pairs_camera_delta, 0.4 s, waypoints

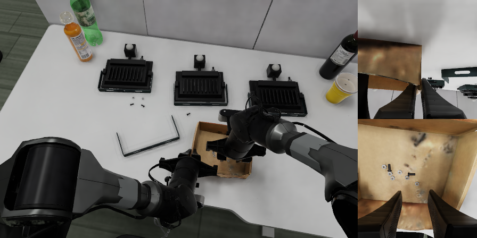R 141 105 684, -1 45 89, 99 10 -4, 36. L 36 98 685, 18 -32 93, -98 -12 15, 6. Camera 705, 0 -45 -89

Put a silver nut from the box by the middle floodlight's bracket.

R: position x=+2 y=+5 z=+7 rotation rx=-0.1 ry=+0.2 rz=-0.3 grip=-5 | L: position x=+0 y=+0 z=+0 rotation rx=+0.1 ry=+0.0 rz=+0.0 grip=-3
